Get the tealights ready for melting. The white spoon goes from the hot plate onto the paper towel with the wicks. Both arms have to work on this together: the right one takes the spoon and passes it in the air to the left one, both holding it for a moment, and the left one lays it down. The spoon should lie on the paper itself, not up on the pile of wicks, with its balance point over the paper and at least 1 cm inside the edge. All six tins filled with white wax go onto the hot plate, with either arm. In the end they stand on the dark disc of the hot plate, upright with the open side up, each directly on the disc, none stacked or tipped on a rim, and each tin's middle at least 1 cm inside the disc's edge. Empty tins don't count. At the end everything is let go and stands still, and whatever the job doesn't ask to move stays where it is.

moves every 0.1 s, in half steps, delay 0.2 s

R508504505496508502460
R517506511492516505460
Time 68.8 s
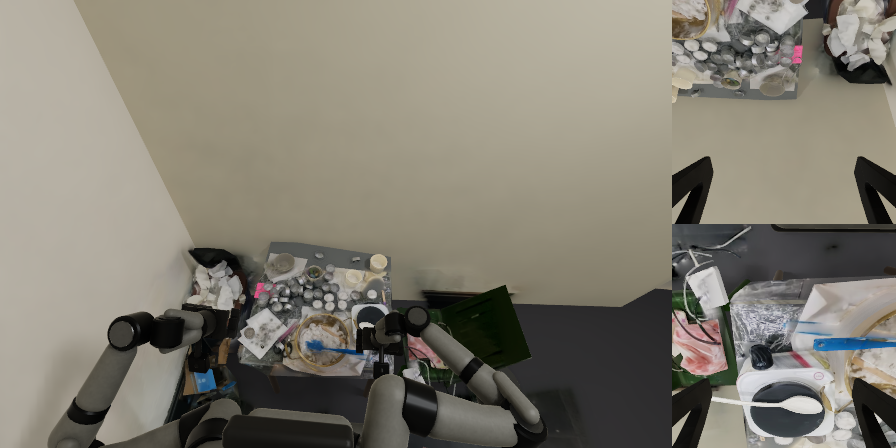C549 R541757344503600501400503506090e596686283 L433702346507582557401502510089e385699264

R536514528485538509460
R549520539479554513476
R563524550475564516491
R561522550471566518500e490514525
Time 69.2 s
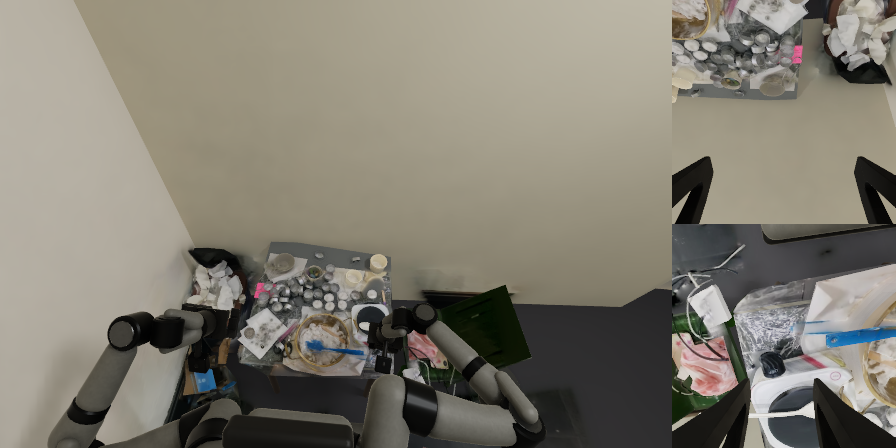C549 R547760348495599490405498531032e595687284 L433702346507582557401502510089e385699264

R560522552471566522500e488516529
R558518552475566524500
R551520549478564527500
R549520545478564533500
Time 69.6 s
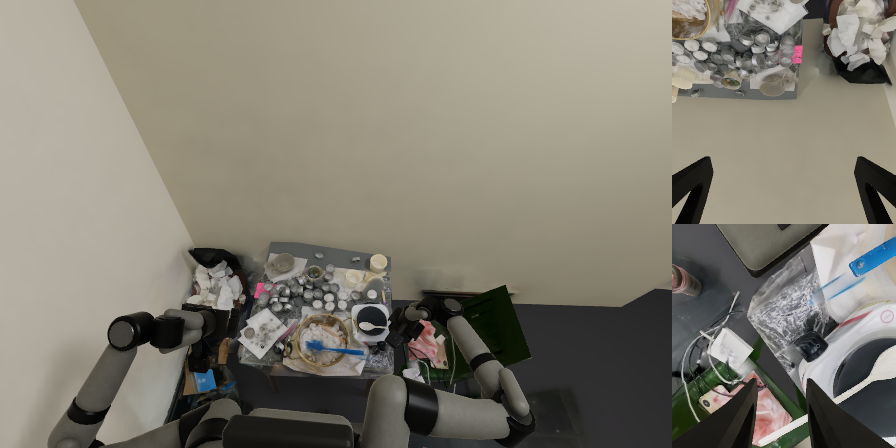C549 R561766358472593478431496572031e593691288 L433702346507582557401502510089e385699264

R543522537481562539500
R538524534483562541500e483534519
R532520530485558541500e483530519
R530516530488552539500
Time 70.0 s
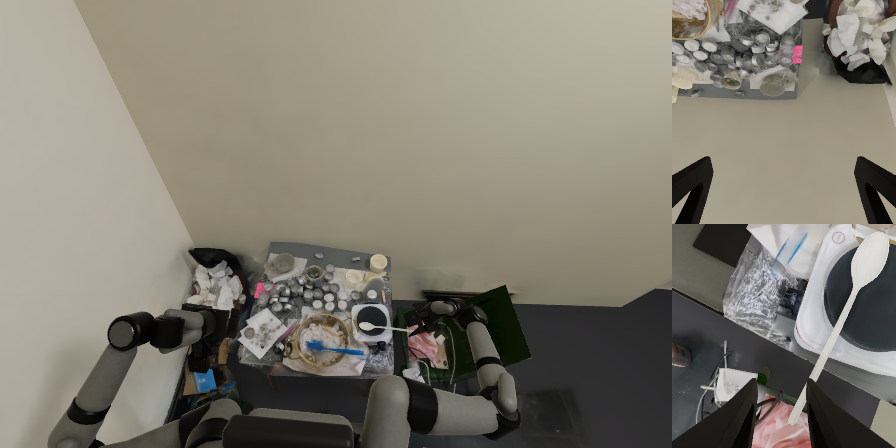C549 R572770366440579487472495596031e591698292 L433702346507582557401502510089e385699264

R518514525492540531500
R507516520493530522500
R497522508497514514500
R490526505498506506500
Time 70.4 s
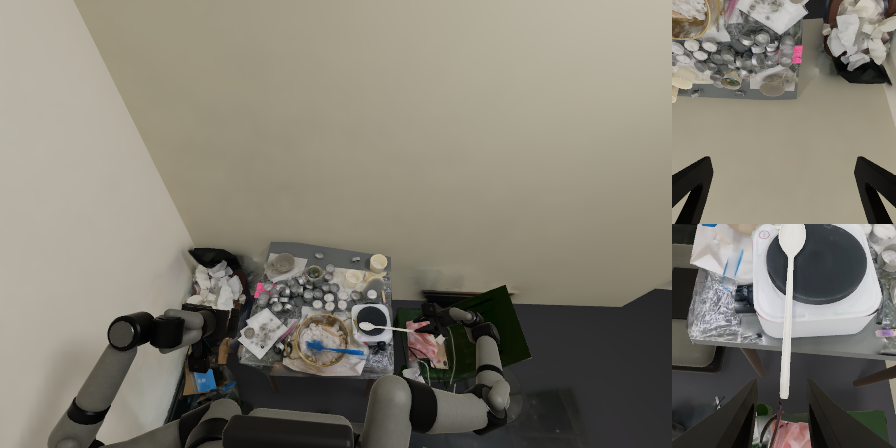C549 R577773371423564504504500600031e588704294 L433702346507582557401502510089e385699264

R488514503
R494504502e495498510
R498498502e497494510
R498494504
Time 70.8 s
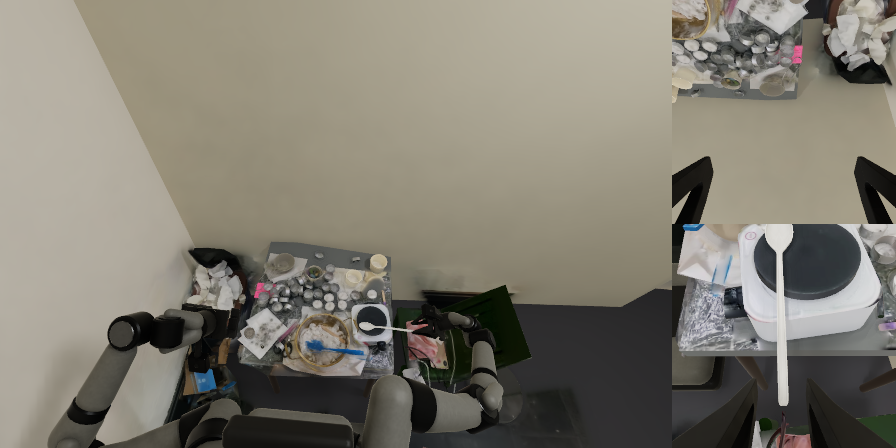C549 R577777371421561505508502600031e586707295 L433702346507582557401502510089e385699264

R495490508
R496490506
R496494504
R498496502
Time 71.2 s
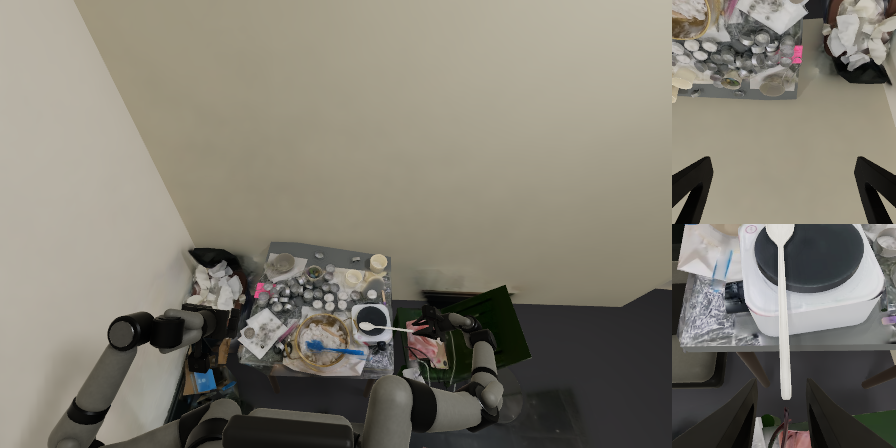C549 R577777371422562505508502600031e586706296 L433702346507582557401502510089e385699264

hold
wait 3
R496508500502498500493
R490518501502496502493
R486530499
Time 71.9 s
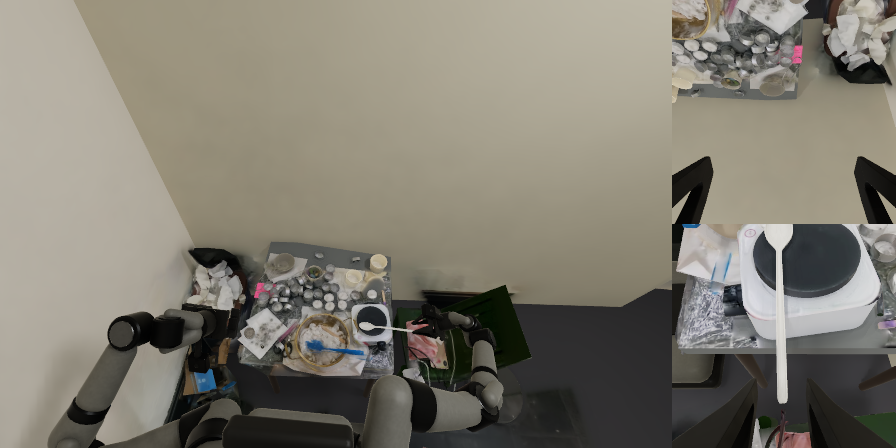C549 R576777372421562505507500600028e585707297 L433702346507582557401502510089e385699264

R486536497496496500500
R490532497
R492526495
R496512496500498500476
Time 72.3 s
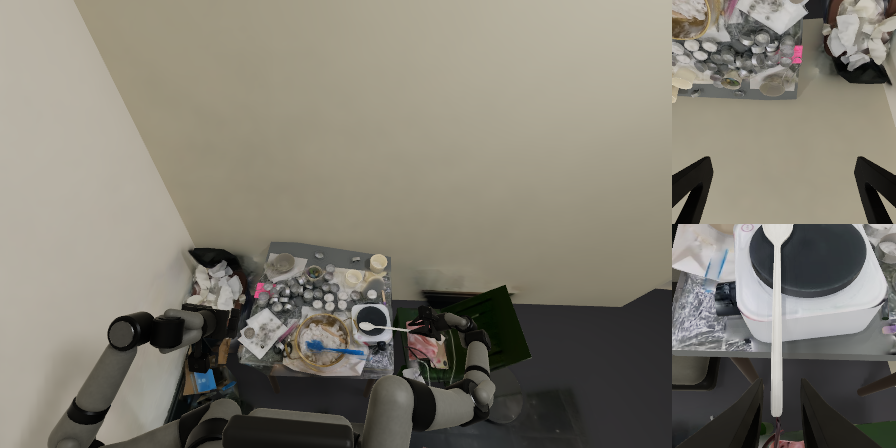C549 R574782372421561504505500600024e582710299 L433702346507582557401502510089e385699264

R502508496500500498476e497496508
R504506496498500498489e498494506
R504504496498500498494
R502506494498500498494
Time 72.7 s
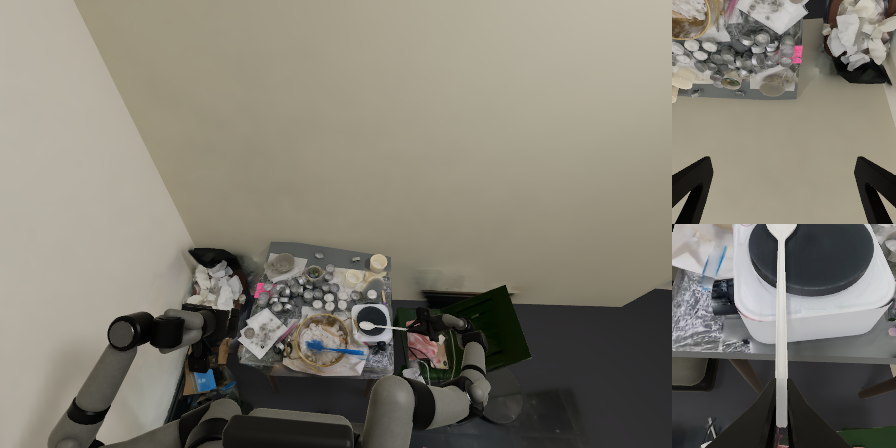C549 R573783373421561504505499600007e581711301 L433702346507582557401502510089e385699264

R502508494496500500494
R504504496
R500504496
hold
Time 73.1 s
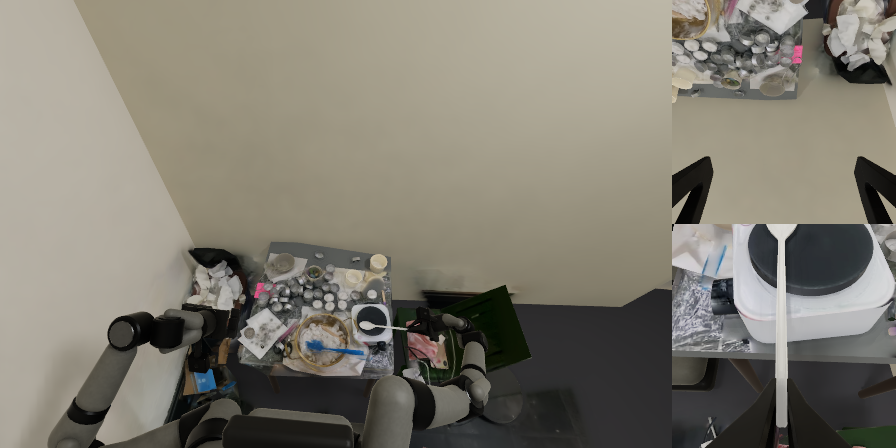C549 R573783372421561504505499600007e581711301 L433702346507582557401502510089e385699264

R500504496
R500504496
hold
R500488498
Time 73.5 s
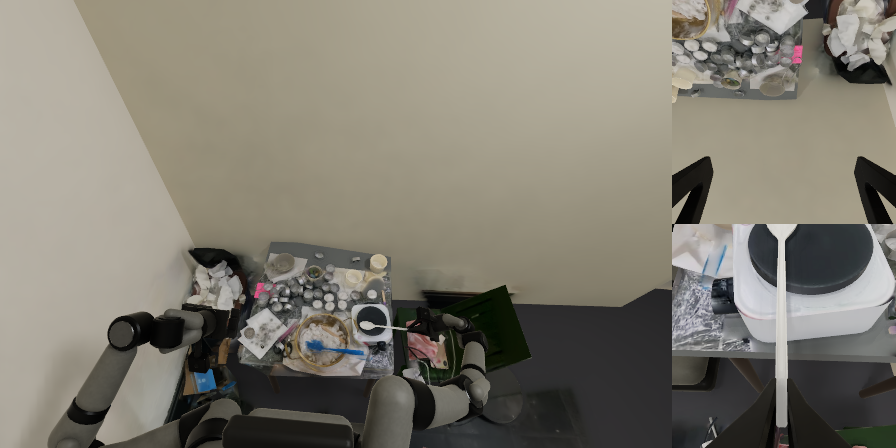C549 R573783372421561504505499600007e582710300 L433702346507582557401502510089e385699264

R500472498
R498436502 L504508506496492496461
R497404508 L511518513492486495461
R470406508506506496494 L524542529479470487474
R442426508506510496494 L533564540469456482494
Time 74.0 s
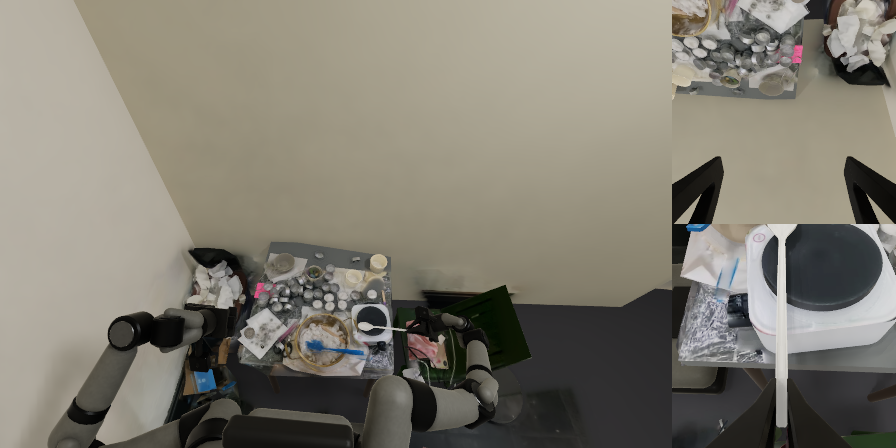C549 R570775370420560501503503600007e586703296 L434702347507582556400505505056e385698266

R404458498502510498494 L541576547463446478500
R386478497500510498494 L545578549460444477500
R376482500502510498494 L545580551460444477500
R376480506504510498494 L547578551462444476500
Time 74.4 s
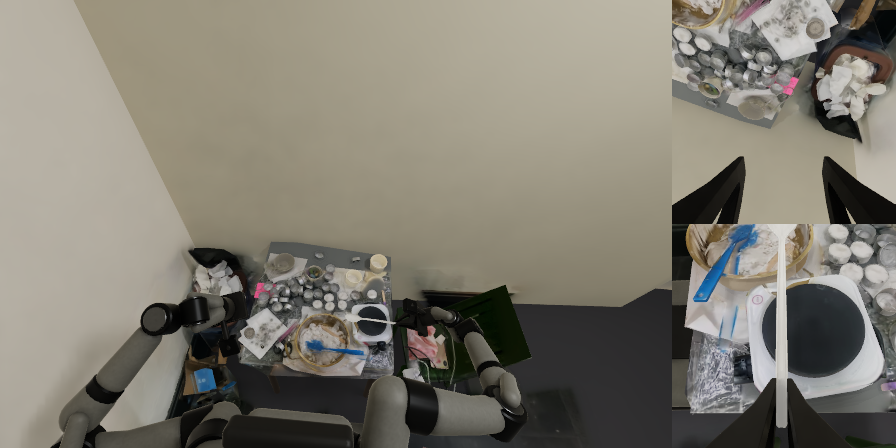C549 R553767370423563507510502599007e592690290 L441715357504593536408517465049e384693274

R376480506504510498494 L548574555462442474500
R374484502504510498494 L550574553460444473500e514428599
R370482502504510500494 L550576553460444475500e527418602
R370482502504508500494 L548558559467442478500
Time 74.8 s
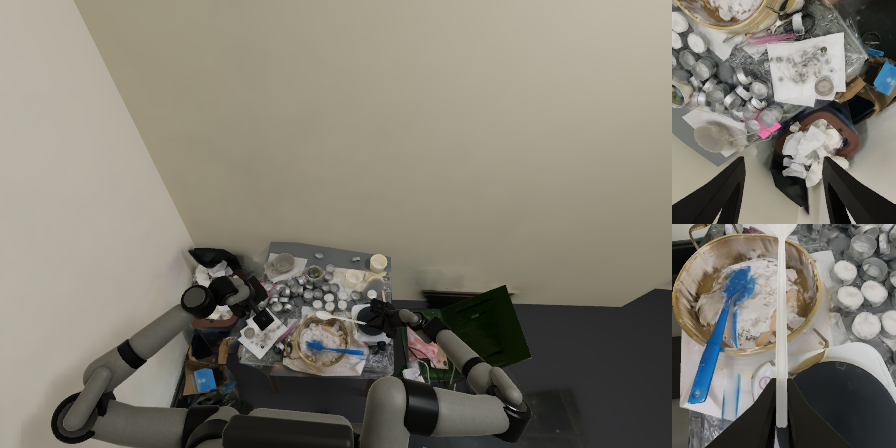C549 R528766369425565513519502598007e591688290 L449733367513599510436516425049e386685291

R390482505504506500494 L560552558473448480500
R406482504502504500494 L563576540469454482500e560466592
R440486506 L567584506475472490500e557474576
R458488507502504502494 L568564494490488497500
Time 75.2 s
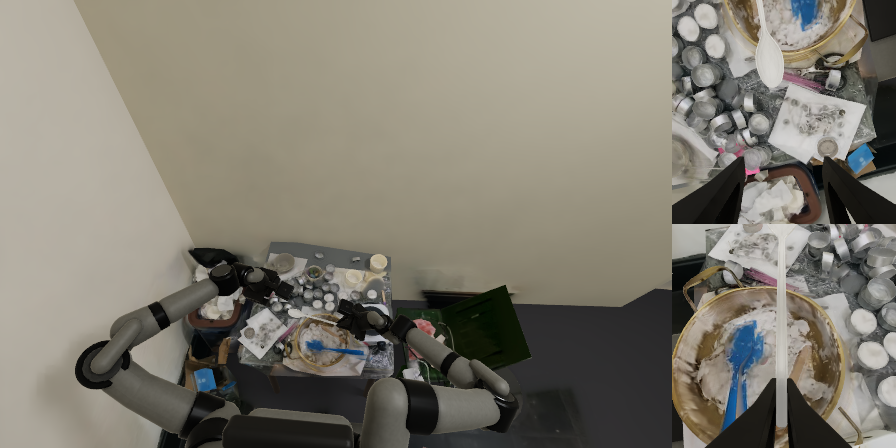C549 R506765368427566517524501597007e589692294 L461744378528596496471505405049e393675308

R480490507 L554532495
R492492505 L534518498e530476528
R496492502 L514510499e519476517
R496492502 L504500502
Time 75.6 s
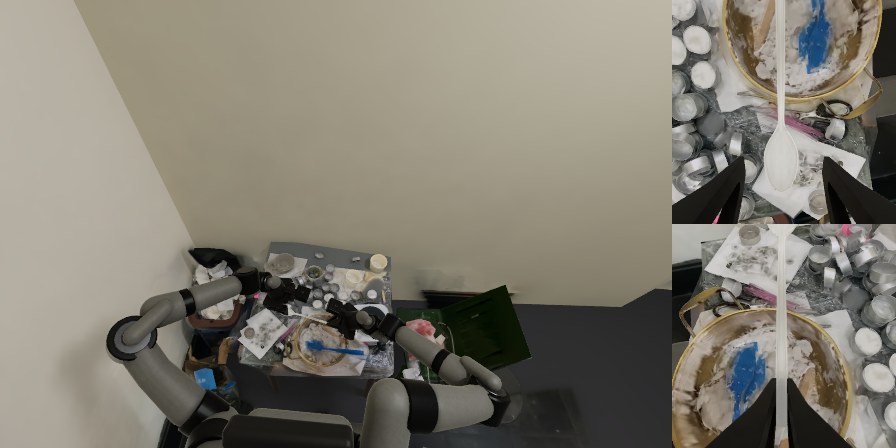C549 R502764369427566519525501597007e587694296 L471754376531595493477500403049e401672318

R496492504 L506494502
R498494504 L506496502
R498496504 L506496500
L504496502
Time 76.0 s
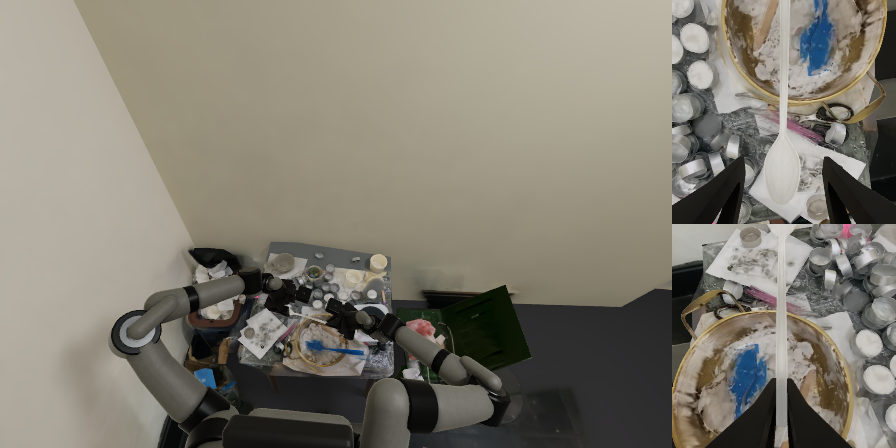C549 R501764369427565519525501597007e587694296 L470755376529595492477499403049e402670319

L504498500
hold
hold
hold
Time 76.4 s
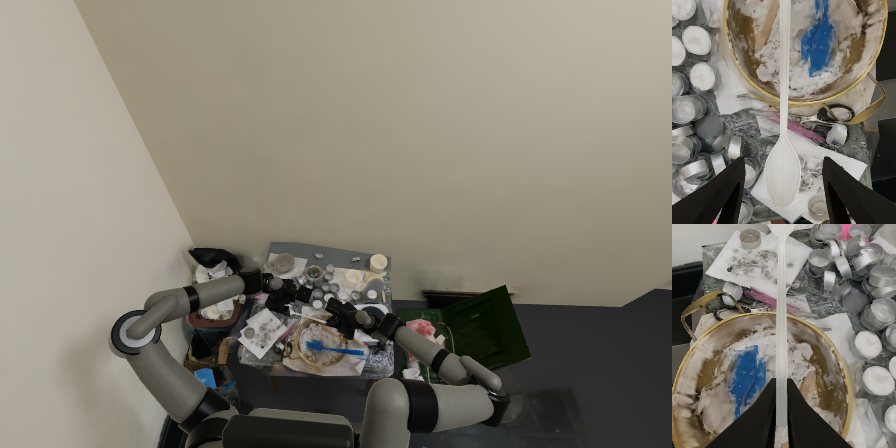C549 R501763369427565519525501597007e587694297 L471754376530595493477500403049e402670319

hold
L510510497500500500479
L520520495500500500479
L528532492498502500488e534484528
L525544490e540484531
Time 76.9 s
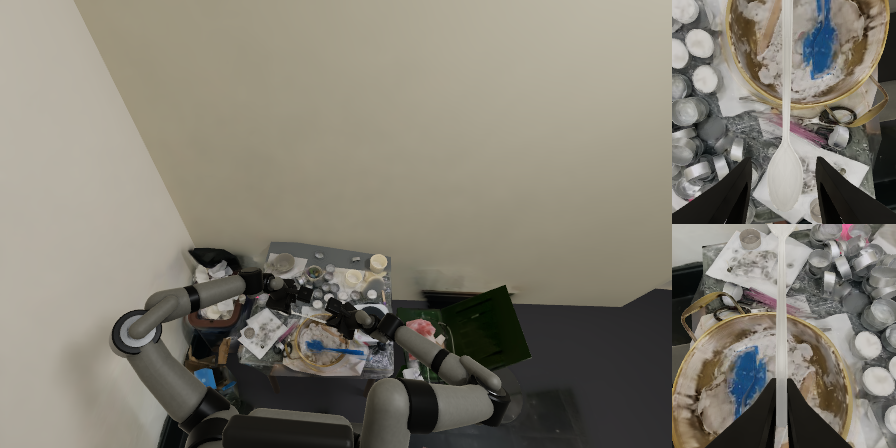C549 R501763369426565519525501597007e587694297 L474755376530595494475502403026e404669321

L514540493
L510526501
L500516504500500502473
L498510500500500500473e510492505
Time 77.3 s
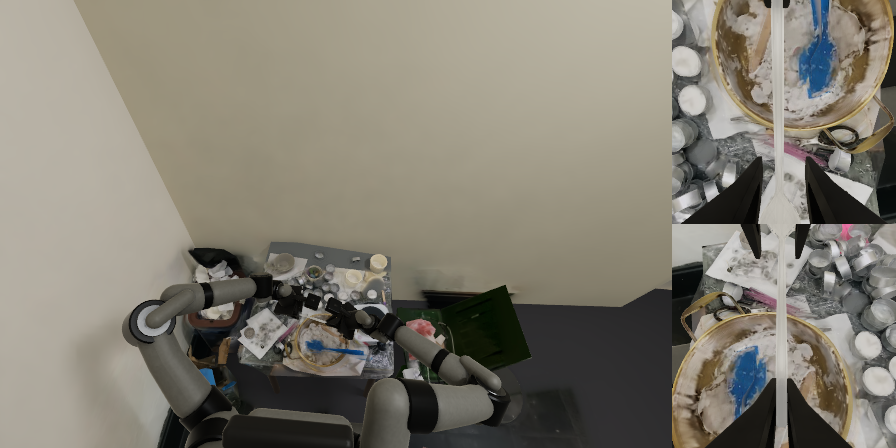C549 R501763369426565519525501597007e587694297 L477761375530595493475500403027e409668324

L496504502500500500486e506490504
L496502502500500502493
L496502500500500502493
L496502500500500502493
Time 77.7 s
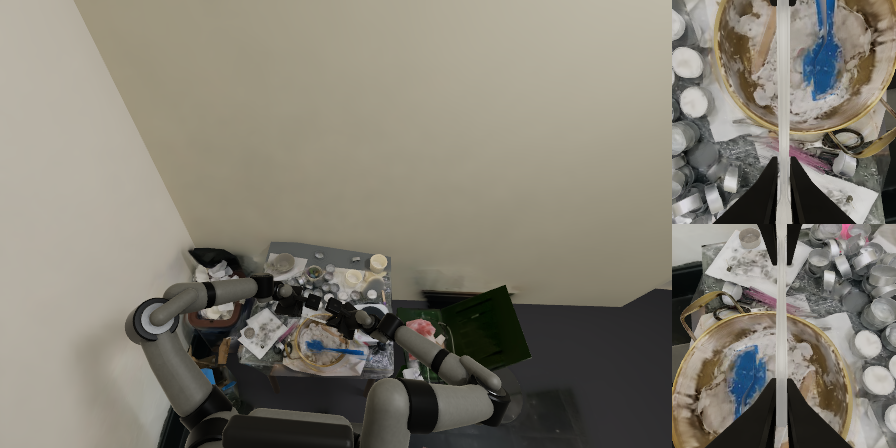C549 R501763369427565519525501597007e587694297 L478762375530595493475500403008e410668325

L496502500
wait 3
R502500500500498500520
R502500500500498500520
R514498495502500500516
R528496492 Le510484505
R559502508495508492529 L482502505e504482500
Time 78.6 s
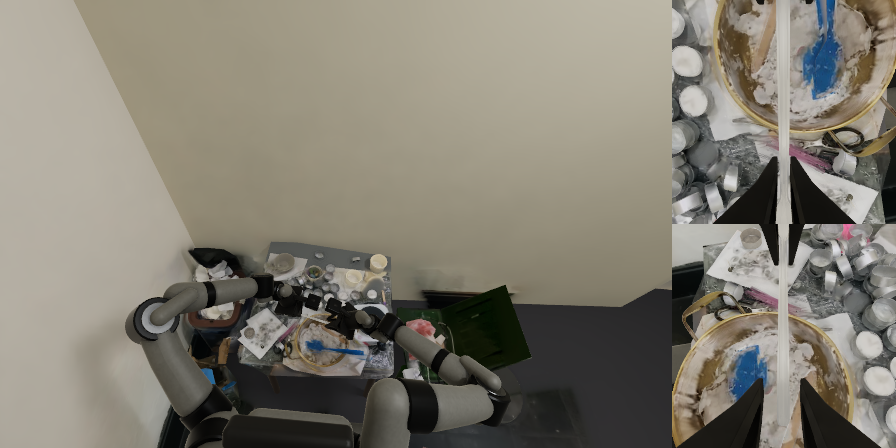C549 R501763369426565519525501597025e588693296 L478762375530595493475500403008e410667325

R578506525491514487529 L469500510500498498493
R584512565486524477517 L427516523500488498493
R588520592482532469500 L394532535500478500493
R575520605482536467500 L380554542498464500493
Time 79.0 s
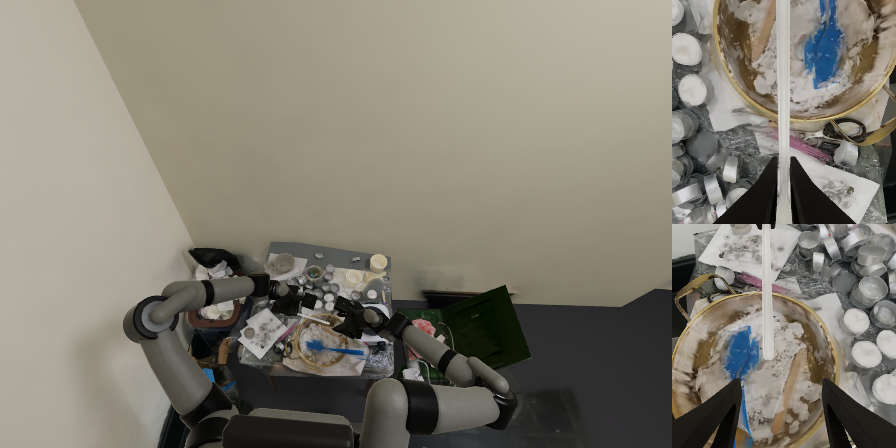C549 R514765373434572521534503594053e587691297 L471764377530595494477501403008e408667324

R563514604482534469500 L387568543500456498493e480534493
R563516606482534469500 L414582530500464498493e499536508
R567518608480534469500 L441582520498476498493
R558514598482532471500 L483558509500490498493
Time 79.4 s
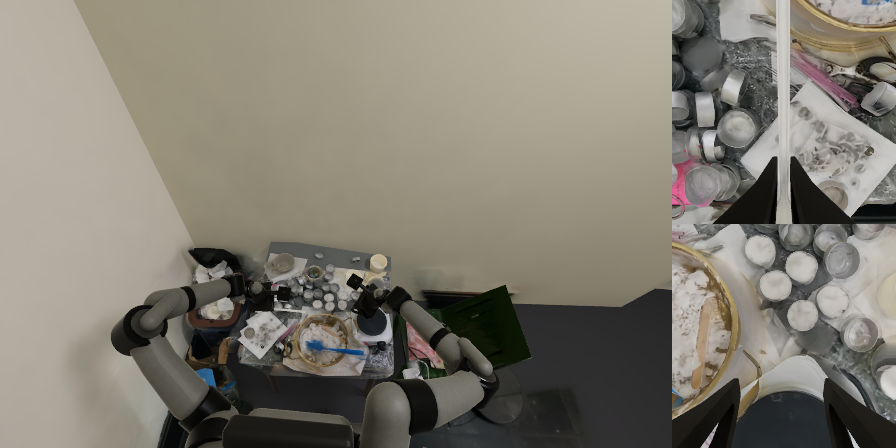C549 R531770394460588524558505581053e579692309 L447777385530596501503500400008e404673322

R548510591484528473500 L492544503
R528524564489520483500 L502522500e519498517
R511540543493512488500 L500508504e519486517
R497556516496504496500 L498498504
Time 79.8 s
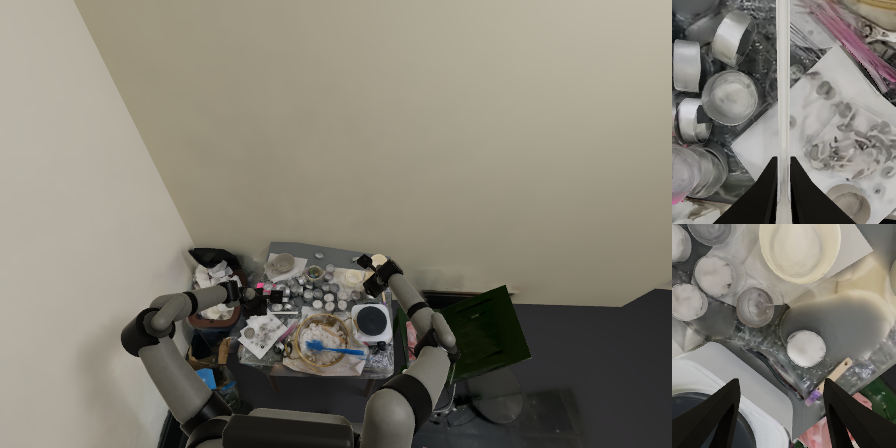C549 R544774412482596520575500566053e563693323 L445786385531595502508499400008e405678324

R492560501 L505492508
R494546496 L502496506
R500536496 L502498504
R500518498
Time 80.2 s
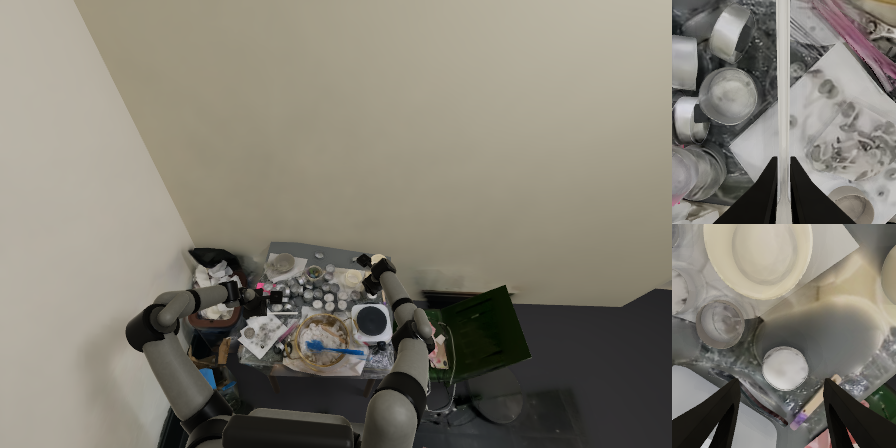C549 R544784414484597519576500565053e553696328 L444786386530595502508500400008e407676326

R498506500 Le508494505
Le508494505
hold
hold
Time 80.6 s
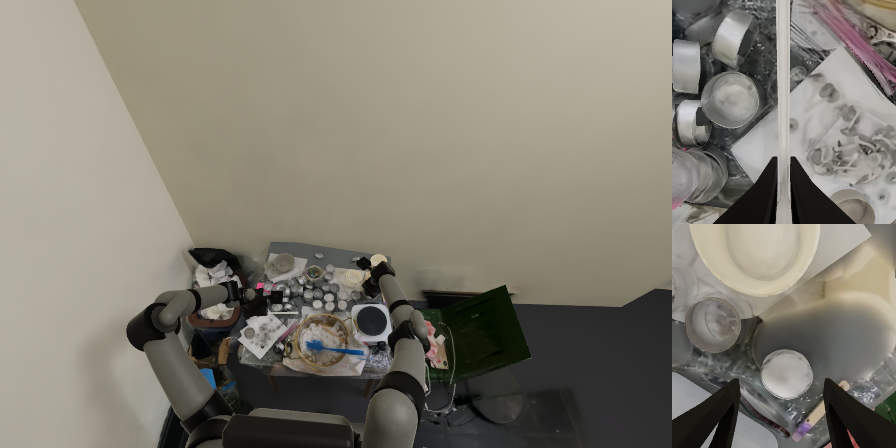C549 R544786414484597518576500565053e551697328 L445786386530595502508500400008e407676326

hold
hold
hold
hold
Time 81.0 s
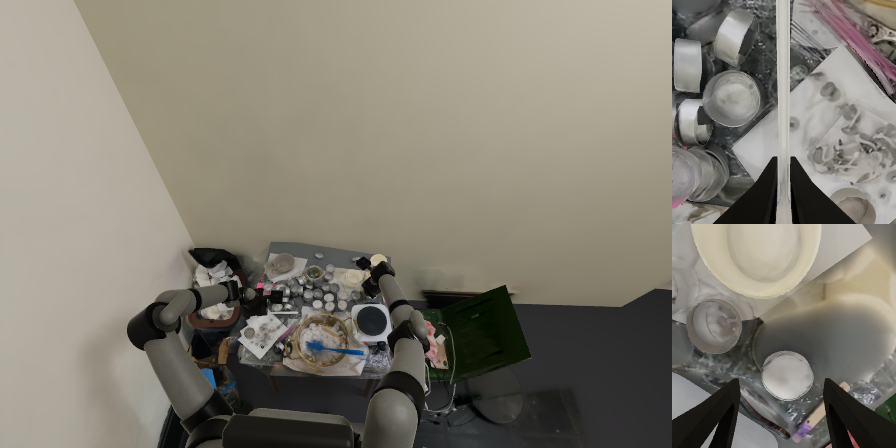C549 R544786414484597518576500565053e551697328 L445786386530595503508500400008e408676326

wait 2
R500510500 L502512496
R500518502 L502522494
R498530500 L501530492
R494536500 L499538488
R492532499 L500530494
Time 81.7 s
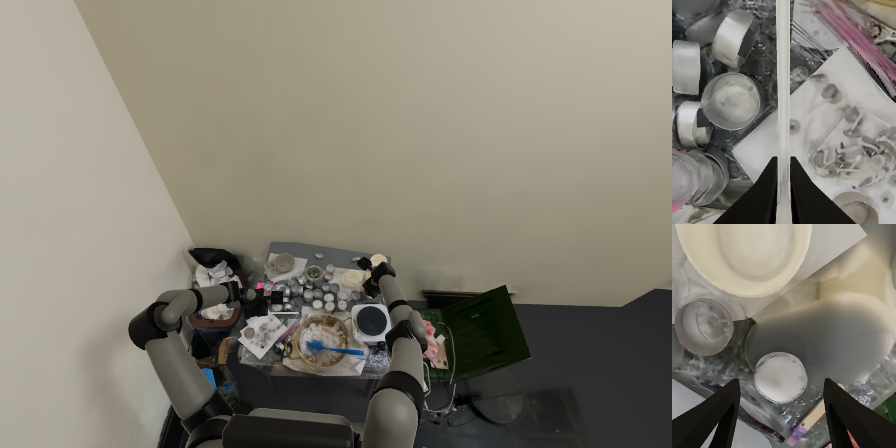C549 R545789414485597519576499565053e549698329 L445788386531595503508500400008e408677327

R490526497 L500522498
R492518497 L500510502
R496512498 L500504502
R498508498498500500474 L502502502500502500514
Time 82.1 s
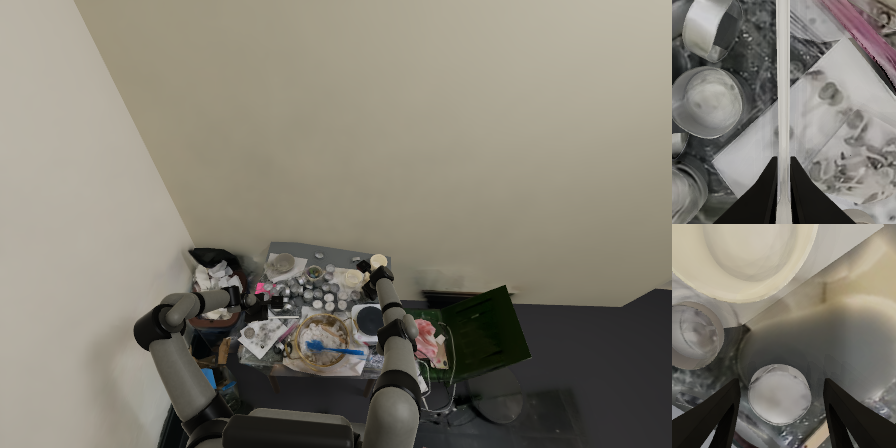C549 R545793415484597519576500565053e545700330 L445793385531595502508500400008e409680327

R498504498498500500474 L502502502500502500512
R496504496500500500485 L500502500500502500510
R498502496500500500488 Le506496506
R500502498500502500488 Le506496506
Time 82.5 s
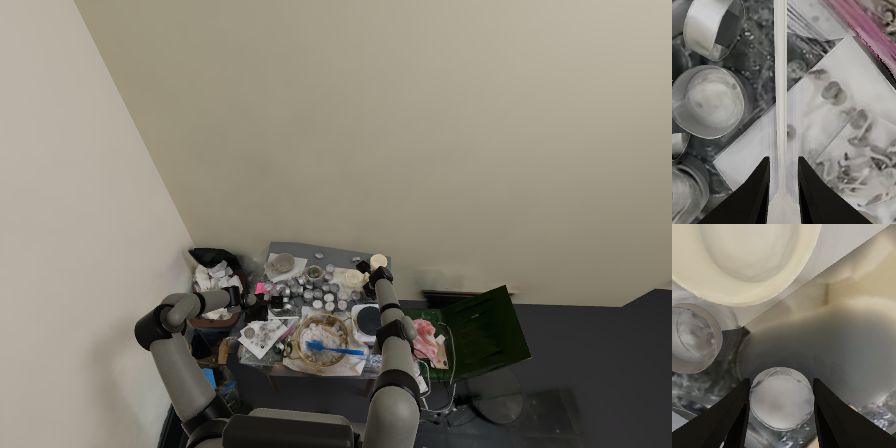C549 R544794415484597518576500565039e544701331 L444793385530595502508500400018e409680327

R502502498500502500488
R504502498
hold
hold
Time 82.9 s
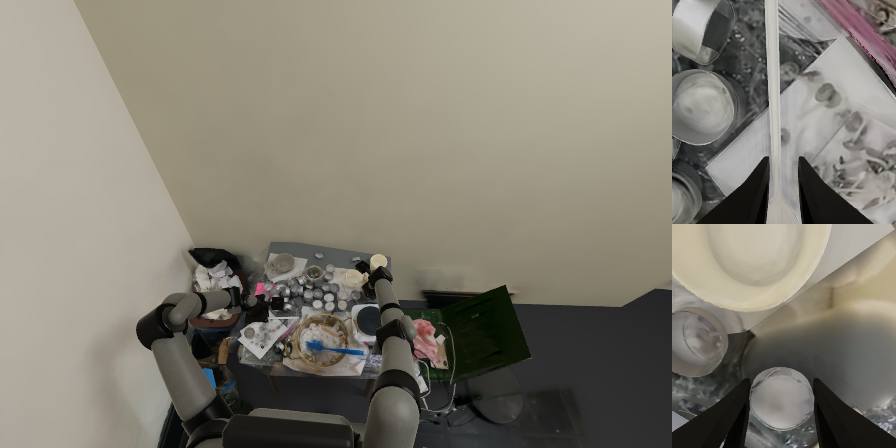C549 R544794415484597518576500565039e544701331 L445794384531595501507499400018e410680328

R506490498 L500480502
R512480497 L498462500
R514462501 L495428486500502500500
R512448507 L488408471500504500500
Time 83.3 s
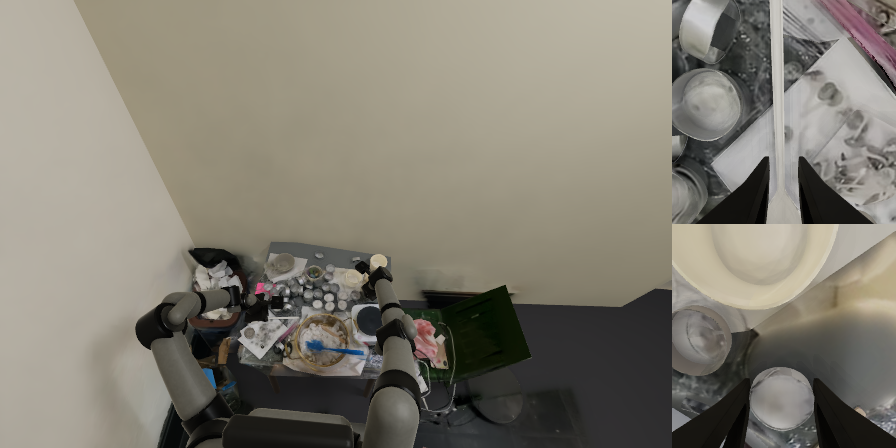C549 R543794413483597517576502566039e545699330 L445790385531595503507500400018e408676326

R505416510502498498490 L478400439500514500540
R501390510 L468398416500520500540
R503398490504482500490 L472412414500518498540
R506418470504468498490 L483418431502518498539
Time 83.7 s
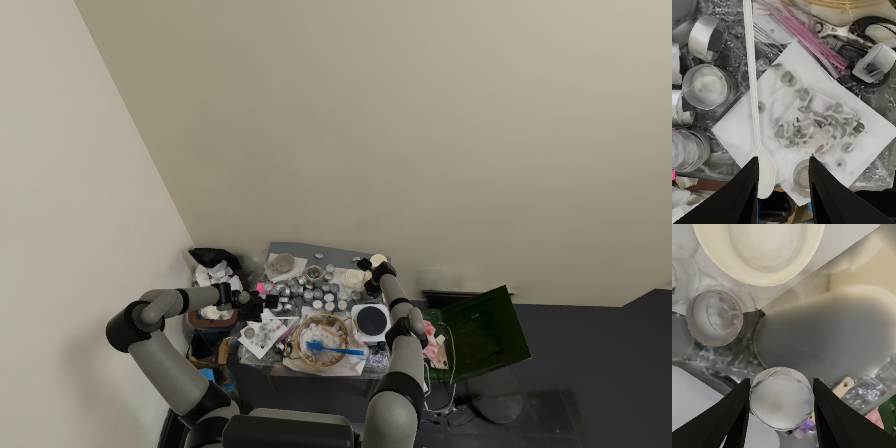C549 R544781412483597516575502566039e553692328 L440773373530596500500500400051e403662318

R504458432500448498490 L493440458502514498528
R496478412500432500490 L496460474502510500513e494466468
R494484404500426500490e578462437 L501484484
R496484406502424500490e562464442 L503496486
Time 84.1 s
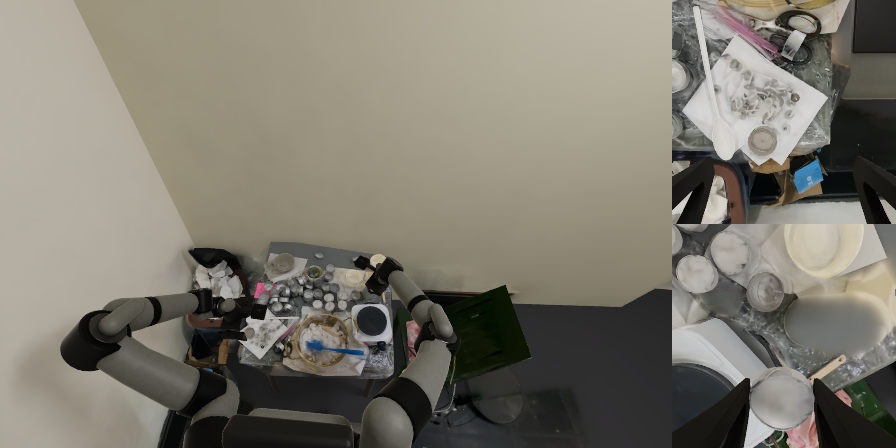C549 R542771401478597511547501588039e567682320 L437761364530595500492502400089e398650308

R497484420502434500490 L501500492
R497488426500444498490 L501504492
R497498454500462498490 L501504492
R494506472500474500490 L501502492
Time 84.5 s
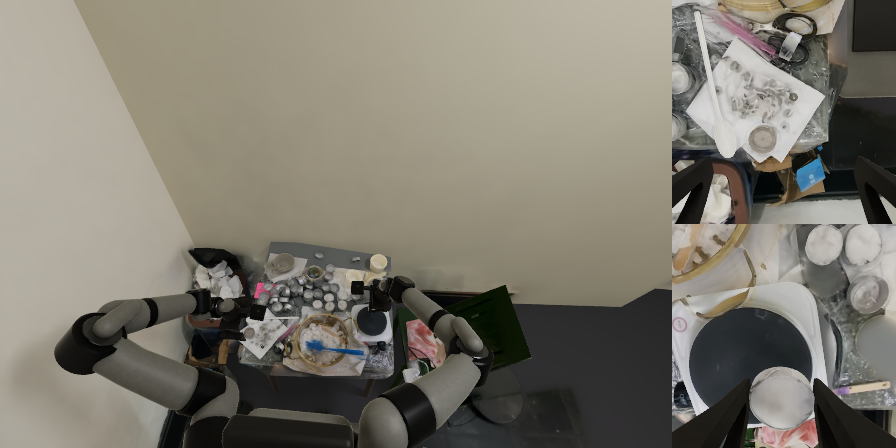C549 R541769384475597500502500600039e577677311 L437761363530595499491502400089e398649307

R495518486500486500490 L502500494
R497526492500494500490 L502502496e510492507
R500520496 Le510492507
R494508498
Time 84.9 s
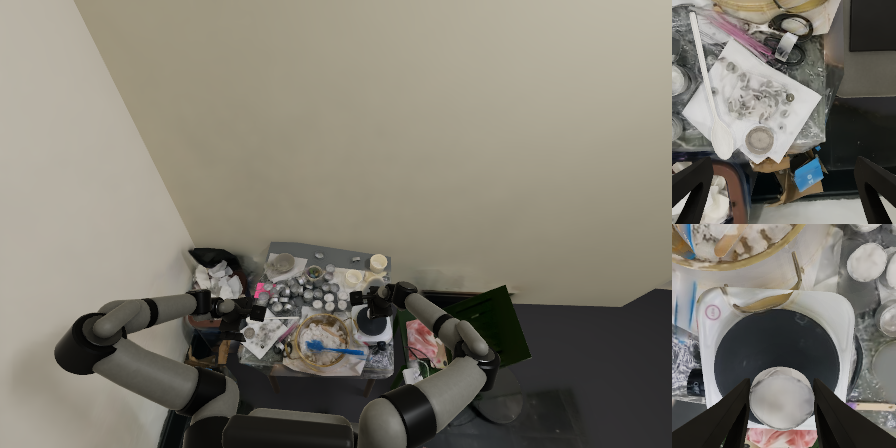C549 R540771381476597498492500600039e579676309 L437761362530595498490501401089e398649307

R490498501
R492496503
R494496502
R494496502
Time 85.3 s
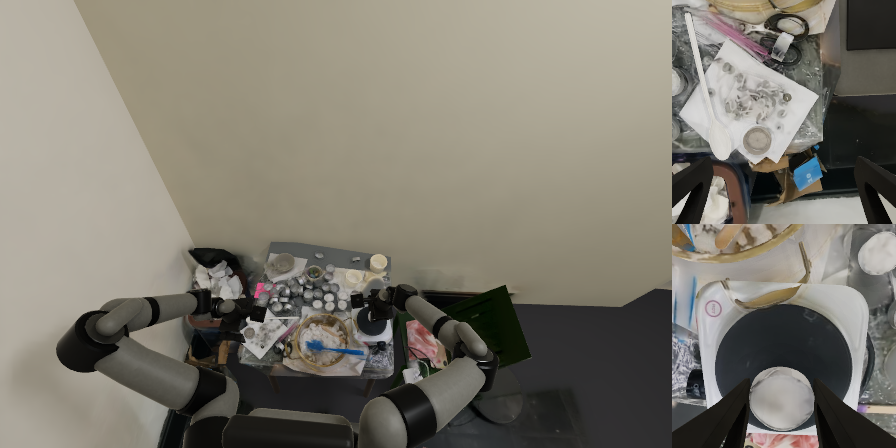C549 R541773380476597497492501600039e579677309 L437761361530595497489501401089e399648307

R494498502
R496498502
hold
hold
